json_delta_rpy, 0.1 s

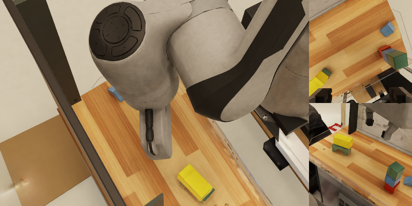R 265 -41 149, -23 1 -97, -47 -88 10, 70. Camera 432 216 851, -20 -35 -91, -87 50 0

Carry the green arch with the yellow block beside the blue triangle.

{"arm": {"position": {"x": 0.6, "y": 13.5, "z": -8.6}, "rotation": {"roll": -1.2, "pitch": -1.6, "yaw": -5.2}, "grip": 0.82}}
